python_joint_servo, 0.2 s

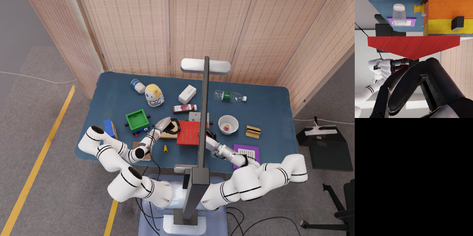R joints 23 -80 18 -102 -123 49 -101, 364 -117 213, 87 -4 -48, 4 100 -2, 18, tips -16 95 118, -32 111 145, -32 73 91, -46 74 76, -62 80 65. L joints -46 -76 -13 -123 39 63 10, 366 40 210, -2 -97 -26, 100 -2 1, 17, tips 15 92 114, 41 111 145, 35 74 84, 48 75 70, 64 78 60. Camera -183 38 1301, 49 1 -87, 4 -100 1
right.servo_j([0.398, -1.399, 0.310, -1.784, -2.139, 0.856, -1.767])
right.gripper.move(0.018)
right.move_thumb(-0.016, 0.095, 0.118)
right.move_index(-0.032, 0.111, 0.145)
right.move_middle(-0.032, 0.073, 0.091)
right.move_ring(-0.046, 0.074, 0.076)
right.move_little(-0.062, 0.080, 0.065)
left.servo_j([-0.808, -1.322, -0.230, -2.143, 0.674, 1.092, 0.166])
left.gripper.move(0.017)
left.move_thumb(0.015, 0.092, 0.114)
left.move_index(0.041, 0.111, 0.145)
left.move_middle(0.035, 0.074, 0.084)
left.move_ring(0.048, 0.075, 0.070)
left.move_little(0.064, 0.078, 0.060)

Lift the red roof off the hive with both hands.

right.servo_j([0.303, -1.455, 0.259, -1.871, -2.168, 0.823, -1.901])
right.gripper.move(0.000)
left.servo_j([-0.665, -1.327, -0.128, -2.237, 0.856, 1.164, 0.194])
left.gripper.move(0.000)
